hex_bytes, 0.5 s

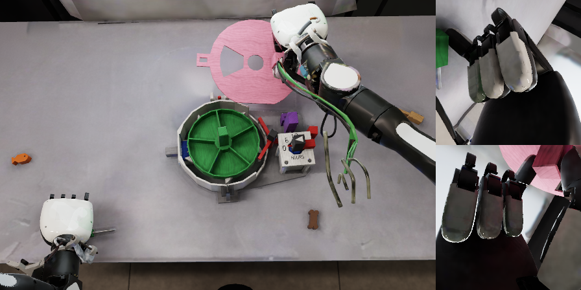R 102 713 439, -49 87 12, -1 13 -99, 23, tips 32 94 73, 37 48 77, 25 72 2, 41 69 -11, 56 66 -23. L -330 846 97, 16 99 2, -14 0 99, 14, tips 29 -92 71, 31 -56 77, 11 -76 7, 25 -76 -5, 41 -76 -18. Camera 856, -3 94 33, 100 3 0

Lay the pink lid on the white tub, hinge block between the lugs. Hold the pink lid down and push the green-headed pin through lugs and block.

61A8DE7706827583C5FFF800800800800800800800800800800800800800800800800800800800800800FFF800800800800800800800800800800800800800800800
